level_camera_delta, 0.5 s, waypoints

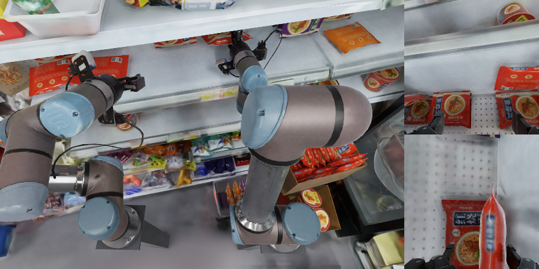R 105 591 775, -18 20 96, 3 98 -19, 71. L -244 498 476, 3 55 84, -100 1 2, 88. Camera 678, -1 87 48, 100 2 0

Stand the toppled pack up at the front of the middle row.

R494506529466500493480
